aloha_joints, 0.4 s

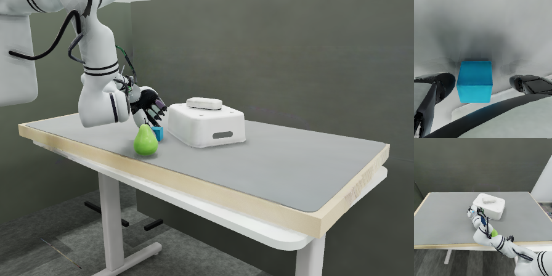R joints 18 -94 -128 91 -35 -58 1, 424 153 26, 11 -33 -94, 95 30 0, 67, tips -8 22 156, -8 115 164, -17 65 85, -34 67 76, -52 69 66. Camera -564 -546 347, 85 44 -28, 46 -89 0
[0.318, -1.646, -2.239, 1.583, -0.613, -1.019, 0.013, 0.72, -0.008, 0.022, 0.156, -0.008, 0.115, 0.164, -0.017, 0.065, 0.085, -0.034, 0.067, 0.076, -0.052, 0.069, 0.066]

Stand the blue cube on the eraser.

[0.316, -1.645, -2.239, 1.571, -0.619, -1.008, 0.021, 0.66, -0.008, 0.022, 0.156, -0.008, 0.115, 0.164, -0.017, 0.065, 0.085, -0.034, 0.067, 0.076, -0.052, 0.069, 0.066]
